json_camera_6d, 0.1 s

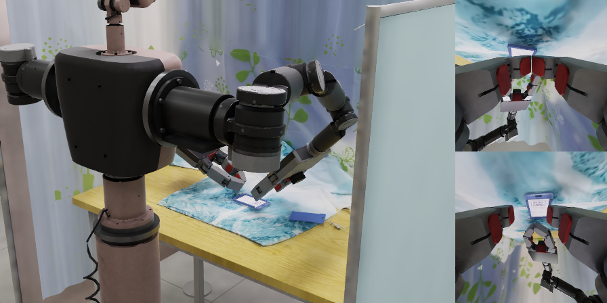R 121 124 1783, -45 49 75, -76 23 -61, 77. L 51 114 1849, 76 61 -22, 47 -29 84, 3. Camera 752, 0 -95 -33
{"right": {"position": [0.121, 0.124, 1.783], "rotation": [0.466, 0.843, -0.269, -0.760, 0.226, -0.610], "gripper": 0.077}, "left": {"position": [0.051, 0.114, 1.849], "rotation": [-0.445, 0.741, 0.504, 0.470, -0.286, 0.835], "gripper": 0.003}}

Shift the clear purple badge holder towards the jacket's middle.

{"right": {"position": [0.110, 0.126, 1.787], "rotation": [0.465, 0.853, -0.239, -0.742, 0.228, -0.631], "gripper": 0.080}, "left": {"position": [0.050, 0.116, 1.848], "rotation": [-0.447, 0.741, 0.501, 0.471, -0.281, 0.836], "gripper": 0.003}}
